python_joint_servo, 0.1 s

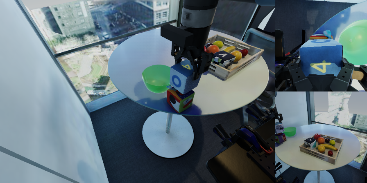R joints -166 -90 111 -111 -90 -80, 418 245 173, 0 0 -100, 100 8 0, 69. Camera 150 525 463, 66 -24 -72, -42 -90 -9
arm.servo_j([-2.891, -1.568, 1.935, -1.936, -1.572, -1.402])
arm.gripper.move(0.069)

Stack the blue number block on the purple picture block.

arm.servo_j([-2.887, -1.564, 1.935, -1.938, -1.572, -1.408])
arm.gripper.move(0.029)
